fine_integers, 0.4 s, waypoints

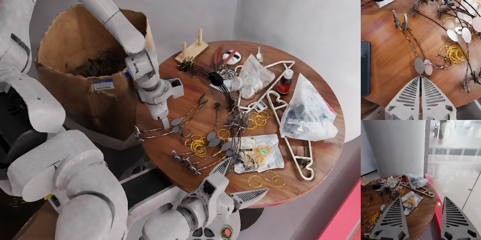R 369 -265 212, 93 -1 -36, 0 -100 2, 119. L 404 114 26, 15 -8 -99, -35 -94 2, 2. Camera -78 -486 1104, 40 44 -80, 73 -68 0
36894,-26520,21198,25701,230,17714,11869,40448,11446,2568,30279,-5503,2503,212

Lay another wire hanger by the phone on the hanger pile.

36894,-26520,21198,25701,230,17714,11869,40750,11314,8325,30286,-5553,2560,0
